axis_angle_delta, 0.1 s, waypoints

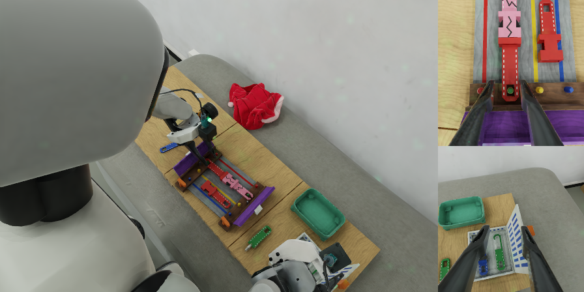R 240 -277 207, 81 -31 -50, -36 -93 0, 33. L 297 73 80, 1 -66 -75, -100 -1 0, 27. Camera 22 -224 755, 40 38 -84, 69 -73 0

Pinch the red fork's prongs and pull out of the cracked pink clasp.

right position: 0.0 0.0 0.0; rotation: 0.86 0.31 0.40 0.2; gripper: 3.4
left position: -0.2 -0.6 -1.1; rotation: -0.63 -0.77 -0.10 0.3; gripper: 2.8
